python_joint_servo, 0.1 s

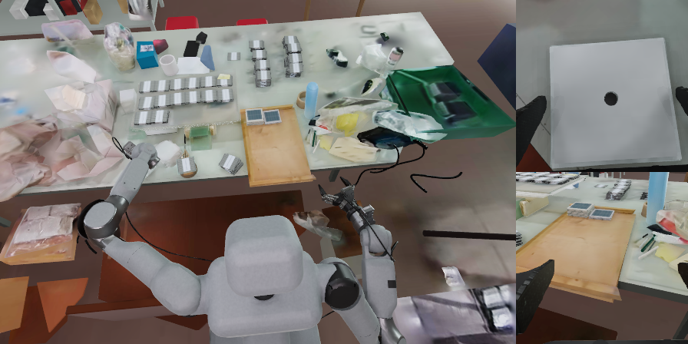R joints -100 62 72 134 41 -31 -26, 421 -317 183, 92 29 -25, 30 -95 1, 100. L joints -27 -39 75 -62 -146 15 -59, 659 545 19, 32 39 -86, 78 -63 0, 100. Camera -122 16 1236, 50 -3 -86, -8 -100 -1
right.servo_j([-1.740, 1.078, 1.260, 2.333, 0.714, -0.532, -0.461])
right.gripper.move(0.100)
left.servo_j([-0.466, -0.689, 1.312, -1.076, -2.556, 0.260, -1.033])
left.gripper.move(0.100)

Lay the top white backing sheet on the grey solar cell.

left.servo_j([-0.466, -0.690, 1.313, -1.073, -2.556, 0.273, -1.032])
left.gripper.move(0.088)
